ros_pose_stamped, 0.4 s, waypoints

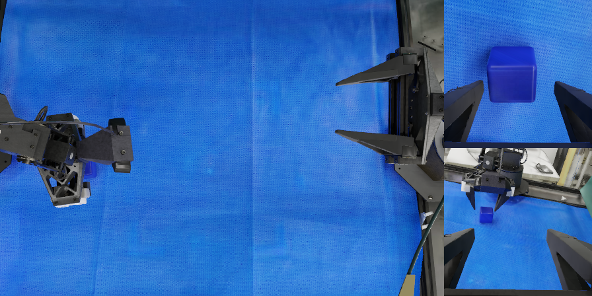R 3 -183 294, 1 100 -5, 98 0 19, 56. L -50 234 54, -1 0 -100, -99 -17 1, 55. Camera -160 5 801, 20 -4 -98, 1 -100 5
right_pose: {position: {x: 0.0030, y: -0.1829, z: 0.2939}, orientation: {x: -0.464, y: -0.555, z: -0.534, w: 0.438}}
right_gripper: {position: 0.0564}
left_pose: {position: {x: -0.0499, y: 0.2339, z: 0.0538}, orientation: {x: 0.764, y: -0.646, z: -0.002, w: 0.002}}
left_gripper: {position: 0.0553}

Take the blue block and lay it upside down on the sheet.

right_pose: {position: {x: 0.0030, y: -0.1829, z: 0.2941}, orientation: {x: -0.464, y: -0.555, z: -0.534, w: 0.439}}
left_pose: {position: {x: -0.0478, y: 0.2342, z: 0.0297}, orientation: {x: 0.764, y: -0.646, z: -0.004, w: 0.000}}
left_gripper: {position: 0.0564}
